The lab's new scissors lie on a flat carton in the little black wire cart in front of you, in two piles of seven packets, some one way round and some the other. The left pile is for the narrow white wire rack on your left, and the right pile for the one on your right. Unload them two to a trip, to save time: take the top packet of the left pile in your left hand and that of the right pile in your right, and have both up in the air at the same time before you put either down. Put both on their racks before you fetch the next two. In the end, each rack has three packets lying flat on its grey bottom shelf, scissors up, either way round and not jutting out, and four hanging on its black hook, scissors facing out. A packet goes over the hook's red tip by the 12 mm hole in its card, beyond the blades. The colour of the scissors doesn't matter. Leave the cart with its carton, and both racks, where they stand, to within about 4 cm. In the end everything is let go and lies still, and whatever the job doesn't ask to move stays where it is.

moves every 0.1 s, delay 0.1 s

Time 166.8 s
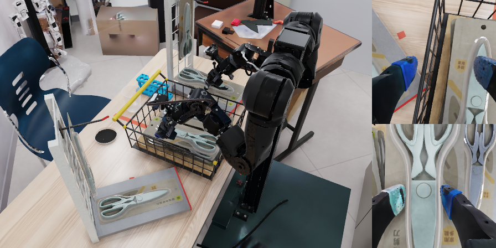C545 R524694501448580530552502585038e603665474 L480693437440578519531501595061e545672389

R515510536502506499490 L505504515500505499500
R513513532501505500490 L505504515500504499500
R510518527500504500490 L505504514500504499500
R508520523 L505504513500504500500
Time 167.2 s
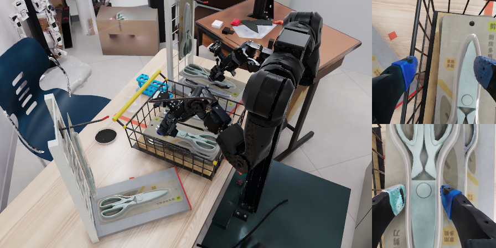C545 R528699512450579534557501582038e605664476 L482694441442578522535500594061e544672391

R504522518 L504504512500504500500e495500500
R502522515 L505504512500504499500e494500500
R500519514 L503503509500503499500
R498517513 L502503508500502500500
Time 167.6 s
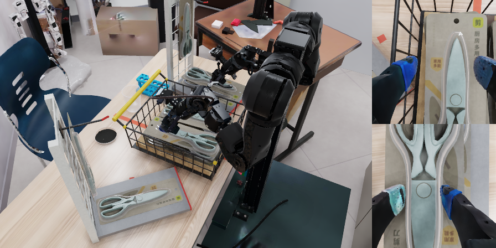C545 R531708518452581534558500581038e604664476 L484696446443578525541500591061e544672391

R497514512e491504499 L503503508500502500500
R497511511 L503503507500502499500
R497506508 L502501506
R497503508502501502490 L501501505500502499500
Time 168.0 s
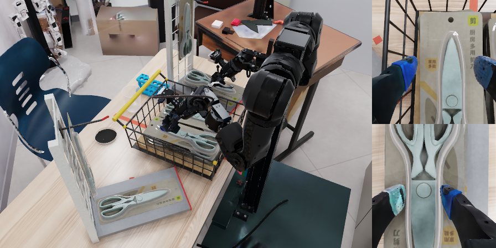C545 R531714523452581534558500581038e602665477 L484697448443578526543501590061e543671392

R497503508 L502501505e494499499
R498504506 L502502505
R498504506 L500501503
R497503507 L500502503499501500500
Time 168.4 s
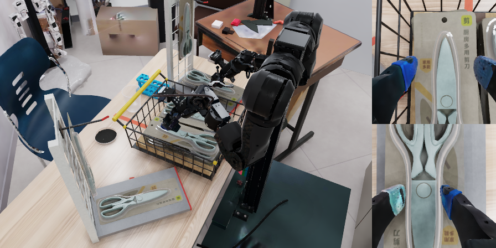C545 R531717525452580535559500581038e601665477 L485697450444578527544500590061e542671392

R497501506 L500501503
R497500504 L501502503
R497501504 L501502503500501499500
R496499503 L501501502
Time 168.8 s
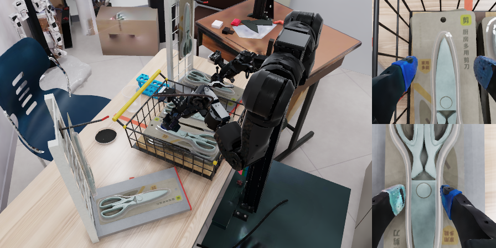C545 R531718526452580535559500581038e600665478 L485698450444578527545501589061e542671392

R497498502
R498498501
R497498501
R497498500
R497497500
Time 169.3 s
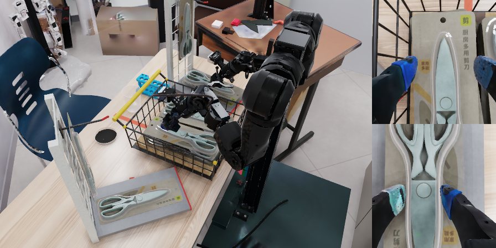C545 R531718527452580535559500581038e599665478 L485698450444578527545501589061e542671392

R499498501
R499498501
hold
hold
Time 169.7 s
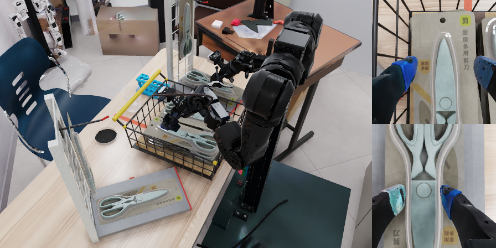C545 R530718527451580535559500581038e599665478 L485698451444578527545501589061e542671392

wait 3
L500510500
L500520501500498500500
L501522500
L503521499
L501515498500499500495
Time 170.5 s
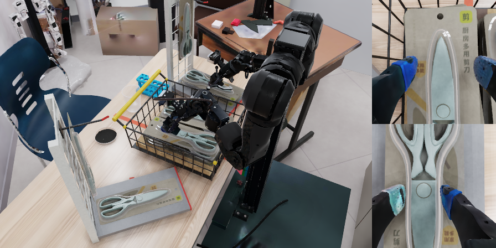C545 R530718527451580535559500581038e599665478 L485703452444578527545501589061e543671393

L501512498500499500495
L501507498500499500477
L501504498500500500480
L501503498500500500466
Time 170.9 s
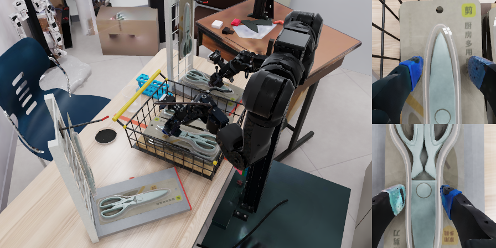C545 R530718527451580535559500581038e599665478 L485707452444578527544501590044e544672393

L501503498499500499475
L501500498499499499481
L501496498499499500481
L502481499500500499481
